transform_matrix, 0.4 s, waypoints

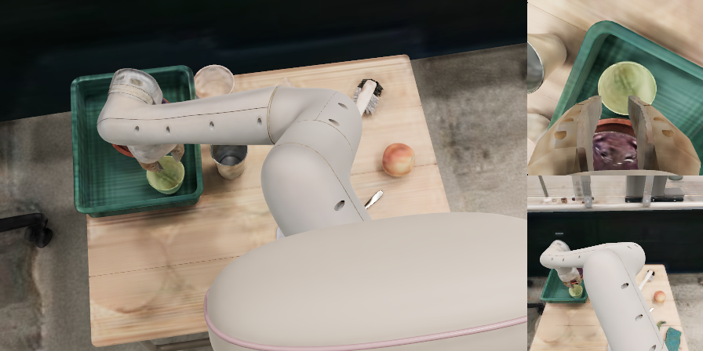R 637 190 118, 3 -10 -99, -37 92 -10, 35. Camera 54 110 1362, 38 -8 -92, -20 -98 0
matrix: -0.930 -0.367 0.032 0.637 -0.369 0.925 -0.096 0.190 0.006 -0.101 -0.995 0.118; gripper: 0.035

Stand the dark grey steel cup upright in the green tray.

matrix: -0.881 -0.472 -0.026 0.669 -0.473 0.879 0.054 0.027 -0.002 0.060 -0.998 0.126; gripper: 0.036
